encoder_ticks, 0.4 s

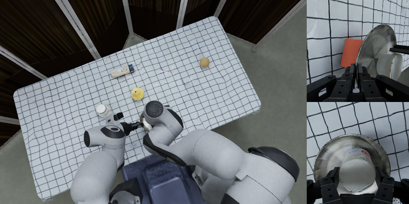R joints 19 -6 9 -156 3 150 85, 355 -64 114, -1 1 -100, -96 26 1, 53. L joints -16 4 -4 -153 -84 140 10, 360 12 91, 0 -69 -73, 0 -73 69, 4. Camera 230 -14 1199, 20 -8 -98, -36 -93 0
2266,1977,2149,273,2084,3754,3018,53,1861,2097,2002,309,1089,3642,2167,4

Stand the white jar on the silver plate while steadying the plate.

2262,2008,2150,285,2063,3775,3029,30,1861,2097,2002,309,1089,3642,2167,0
